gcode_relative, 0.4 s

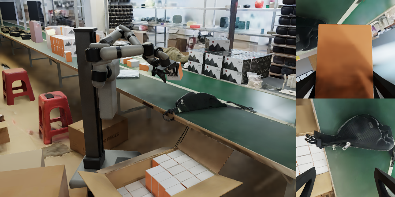R 423 -204 684, 30 26 -92, 73 55 40, 83. L 411 69 662, 90 -6 -44, 25 88 39, 62. Camera 455 -1688 1092, -10 93 -34, 99 11 0

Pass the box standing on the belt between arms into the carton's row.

T1 G91 G1 X10.5 Y36.9 Z25.3 A-0.1 B-1.9 C6.3 S84.3
T2 G91 G1 X12.1 Y-43.8 Z6.1 A1.4 B0.4 C-5.8 S21.4
